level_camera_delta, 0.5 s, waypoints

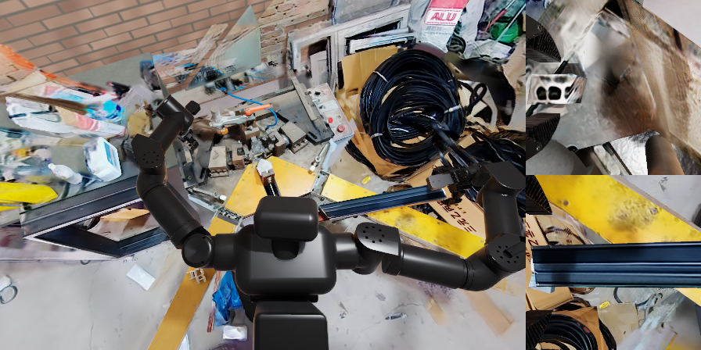R 714 1068 286, 8 100 2, -17 0 99, 101. L -370 1168 547, 0 100 0, 84 0 -55, 59. Camera 1241, -1 95 31, 100 1 0

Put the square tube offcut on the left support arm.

R500500500500500500499 L501508500500500500441
